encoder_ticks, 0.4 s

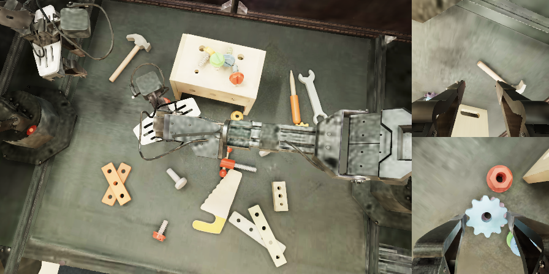R joints -1 43 -27 -20 57 58, 67 129 34, 29 27 -92, 64 -77 -3, 52. L joints 61 -38 56 -14 58 47, 152 341 115, 11 -29 -95, 94 35 0, 42. Camera -104 -7 695, 21 4 -98, 17 -99 0
2037,2539,1742,1821,2702,2711,52,2747,1619,2689,1889,2708,2586,42

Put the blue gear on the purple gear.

2036,2535,1740,1818,2698,2707,11,2747,1619,2689,1889,2708,2586,42
